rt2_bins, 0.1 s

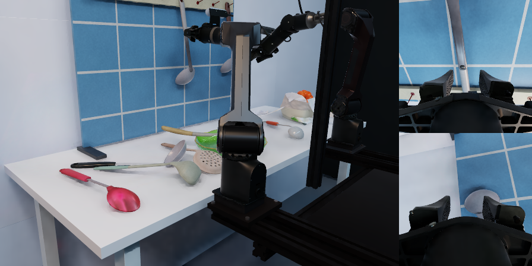R 429 -358 293, 77 -7 -63, 17 98 10, 46. L 501 -51 392, 99 -11 7, 11 99 5, 46. Camera -402 839 358, 67 -69 -27, -72 -70 1

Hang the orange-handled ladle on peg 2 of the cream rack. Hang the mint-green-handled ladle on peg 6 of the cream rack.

0 124 126 117 131 137 125 138 126 134 123 131 131 125 138
